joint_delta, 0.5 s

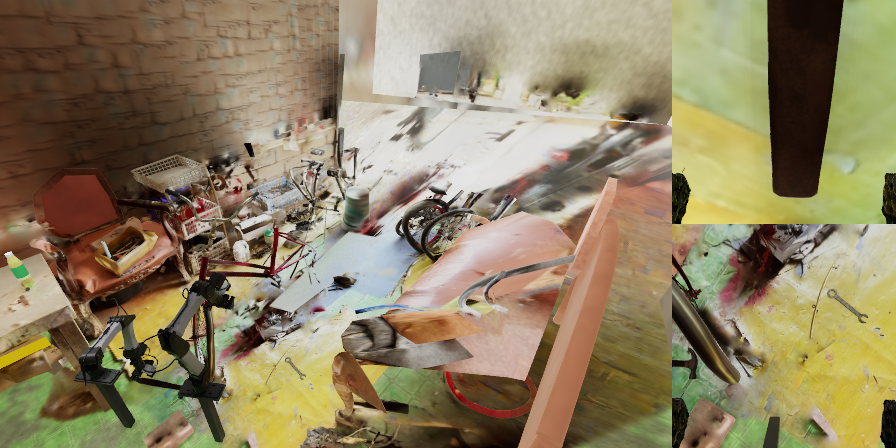R joints -14 77 99 -84 -6 -11, 277 -327 785, 47 0 -88, -3 -100 -2, 94. L joints 13 189 81 19 -1 106, 263 339 65, 2 0 -100, -100 4 -2, 94. Camera -818 -1054 2013, 84 11 -53, 13 -99 0

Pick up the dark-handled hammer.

L499501499487501501500
